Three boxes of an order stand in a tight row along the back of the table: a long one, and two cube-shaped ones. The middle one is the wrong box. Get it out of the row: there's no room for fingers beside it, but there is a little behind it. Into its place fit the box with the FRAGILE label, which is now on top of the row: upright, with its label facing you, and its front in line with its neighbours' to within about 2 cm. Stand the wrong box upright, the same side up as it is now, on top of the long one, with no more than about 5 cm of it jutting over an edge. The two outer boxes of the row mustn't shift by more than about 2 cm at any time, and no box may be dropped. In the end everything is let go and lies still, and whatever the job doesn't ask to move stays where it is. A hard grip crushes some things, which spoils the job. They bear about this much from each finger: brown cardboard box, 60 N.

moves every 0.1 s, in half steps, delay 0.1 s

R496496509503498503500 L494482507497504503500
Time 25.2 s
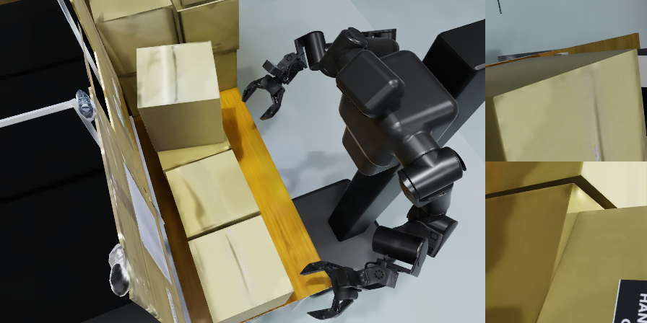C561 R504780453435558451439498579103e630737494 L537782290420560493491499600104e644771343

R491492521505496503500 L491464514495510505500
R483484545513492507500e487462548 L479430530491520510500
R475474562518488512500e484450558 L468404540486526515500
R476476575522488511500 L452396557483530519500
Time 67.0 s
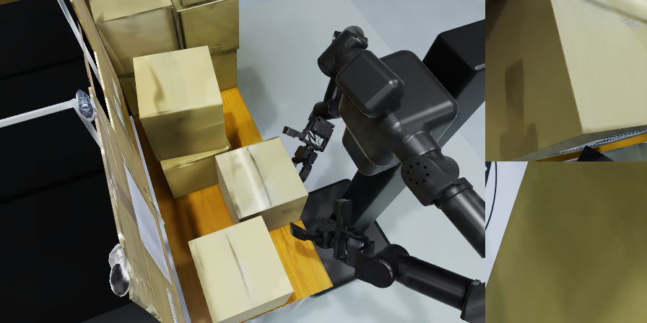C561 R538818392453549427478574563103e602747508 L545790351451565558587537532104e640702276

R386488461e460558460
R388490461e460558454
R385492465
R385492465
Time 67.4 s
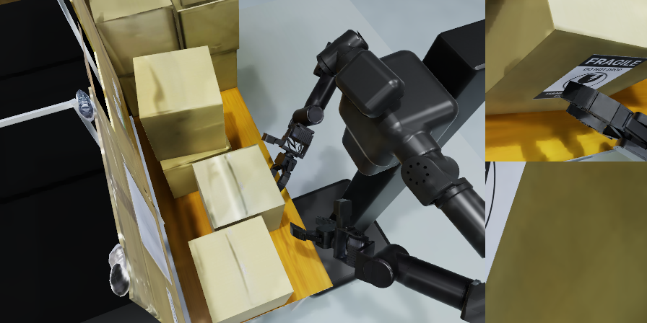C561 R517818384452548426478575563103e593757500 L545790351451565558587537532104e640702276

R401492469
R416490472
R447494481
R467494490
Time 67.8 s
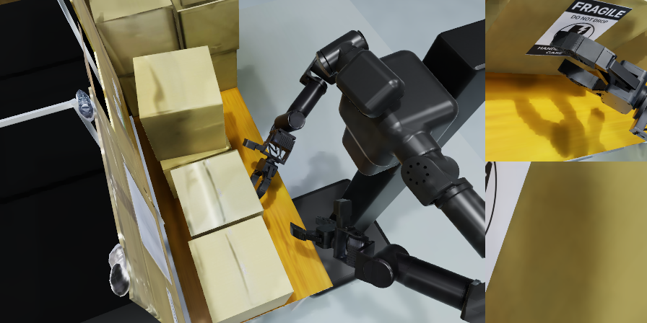C561 R502817379452547426477574563103e584764494 L545790351451565558587537532104e640702276

R486498497
R494498499e506504491
Re508504492
hold
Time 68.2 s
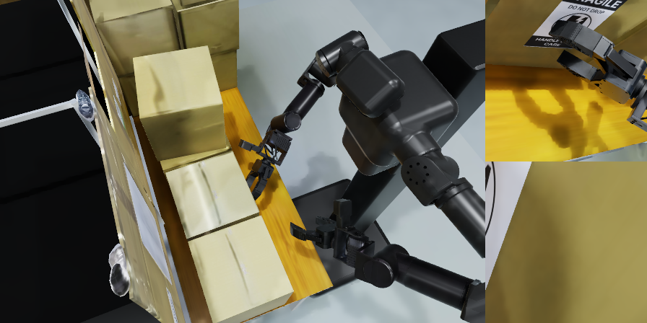C561 R500817379452547426477574563103e583765493 L545790351451565558587537532104e640702276

hold
hold
R515494506
R528490511
R557486519
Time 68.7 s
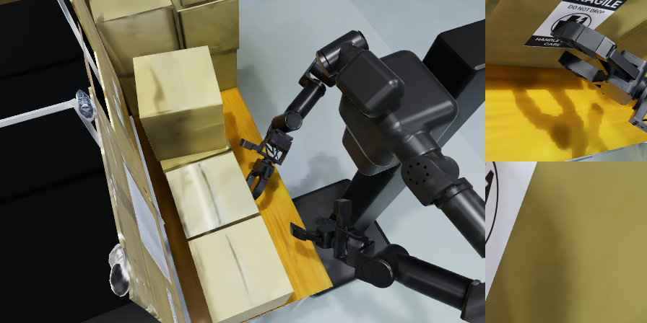C561 R501816379451547426477574563103e585764493 L545790351451565558587537532104e640702276

R576480528
R571484523
R552490516
R525496508
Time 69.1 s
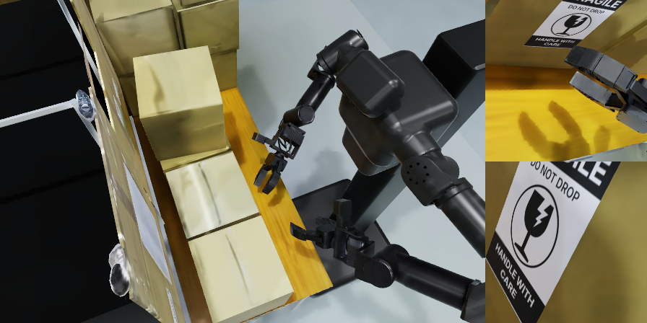C561 R514811384451547426477574563103e592758499 L545790351451565558587537532104e640702276

R509500504
hold
hold
hold
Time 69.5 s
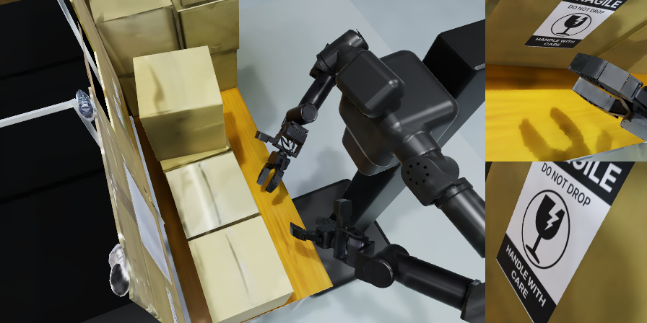C561 R515811384451547426477574563103e594757501 L545790351451565558587537532104e640702276

hold
hold
hold
hold
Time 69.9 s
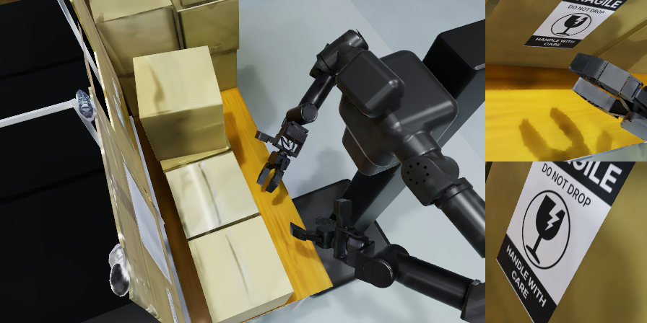C561 R515811384451547426477574563103e594757501 L545790351451565558587537532104e640702276

hold
hold
hold
hold
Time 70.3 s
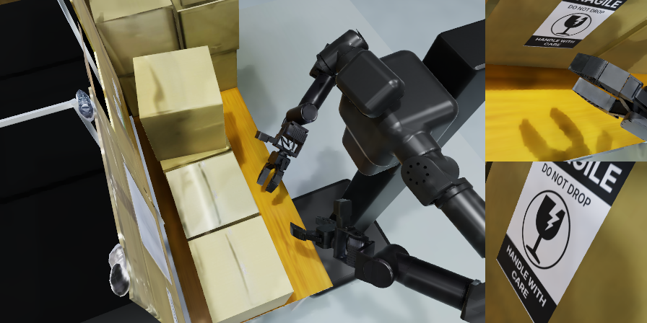C561 R515811384451547426477574563103e594757501 L545790351451565558587537532104e640702276

hold
hold
hold
hold
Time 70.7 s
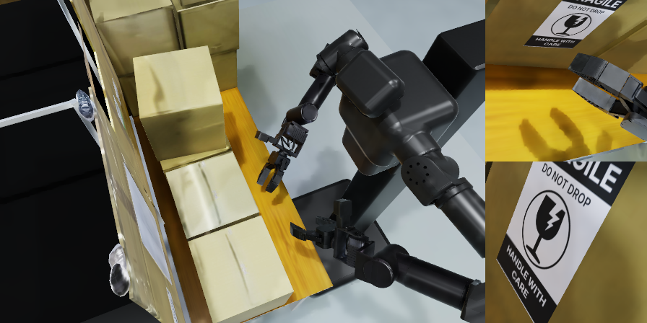C561 R515811384451547426477574563103e594757501 L545790351451565558587537532104e640702276

done
